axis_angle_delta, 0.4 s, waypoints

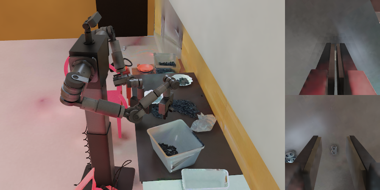R 500 -69 101, 1 0 -100, -34 -94 0, 21. L 323 -5 24, 0 0 -100, -92 39 0, 2. Camera 499 -1560 1294, -9 82 -56, 99 10 0

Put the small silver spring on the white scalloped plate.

right position: 0.0 0.0 0.0; rotation: 0.52 -0.70 0.49 0.1; gripper: 2.0
left position: 3.2 11.3 4.2; rotation: 0.11 0.40 0.91 10.4; gripper: 0.0
